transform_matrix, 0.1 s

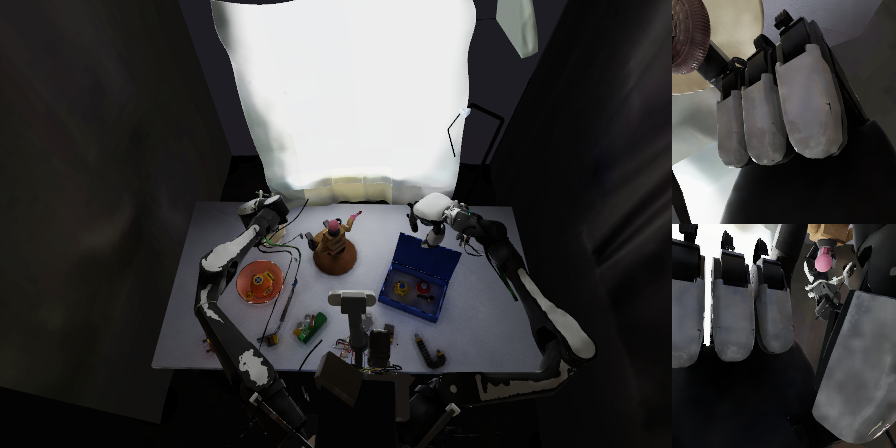R 445 -196 233, -27 50 -82, -88 -47 1, 34, tips 33 105 75, 35 44 80, 22 77 10, 38 76 -3, 52 74 -17. L 547 283 74, 16 -40 -90, 56 79 -25, 10, tips 33 -86 71, 34 -49 73, 21 -71 12, 36 -70 -1, 51 -70 -13. Camera -127 9 1200, 53 3 -85, 4 -100 -2
right matrix: 0.386 -0.881 -0.273 0.445 -0.726 -0.473 0.500 -0.196 -0.569 0.005 -0.822 0.233; gripper: 0.034; thumb: 0.033 0.105 0.075; index: 0.035 0.044 0.080; middle: 0.022 0.077 0.010; ring: 0.038 0.076 -0.003; little: 0.052 0.074 -0.017
left matrix: -0.814 0.558 0.163 0.547 0.464 0.792 -0.396 0.283 -0.350 -0.247 -0.904 0.074; gripper: 0.010; thumb: 0.033 -0.086 0.071; index: 0.034 -0.049 0.073; middle: 0.021 -0.071 0.012; ring: 0.036 -0.070 -0.001; little: 0.051 -0.070 -0.013

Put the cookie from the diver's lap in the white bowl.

right matrix: 0.385 -0.882 -0.273 0.445 -0.727 -0.472 0.499 -0.196 -0.569 0.007 -0.822 0.233; gripper: 0.041; thumb: 0.033 0.104 0.075; index: 0.035 0.045 0.080
left matrix: -0.810 0.564 0.158 0.547 0.473 0.789 -0.392 0.283 -0.346 -0.243 -0.906 0.060; gripper: 0.000
